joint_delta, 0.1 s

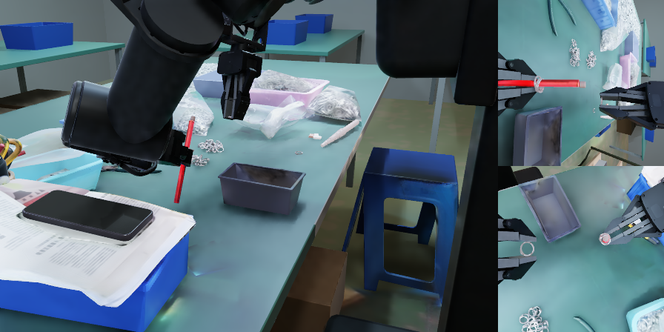R joints -63 -33 78 -109 -104 69 -33, 307 7 153, 0 36 -93, 87 -46 -18, 20. L joints -49 61 -93 -83 40 -24 -42, 348 162 99, -1 -87 -50, -100 1 0, 10. Camera -43 894 389, 32 -88 -35, -94 -34 0

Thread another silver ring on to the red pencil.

R473554472543520490562490 L500500500500500500500490
